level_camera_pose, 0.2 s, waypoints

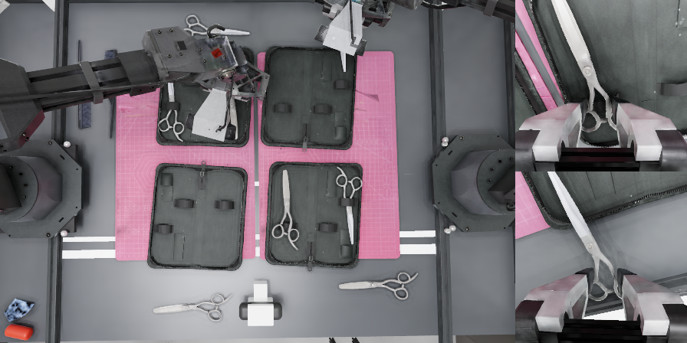R 175 658 354, 0 99 10, -95 -3 32, 23. L -56 666 211, -1 99 11, -97 -4 26, 25. Camera 700, 0 100 5, 100 0 0
R544664339500599510405497532023 L486666303499599511403496526025

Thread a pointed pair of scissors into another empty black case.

R544664339500599510405497532000 L487664303501599512404497526000
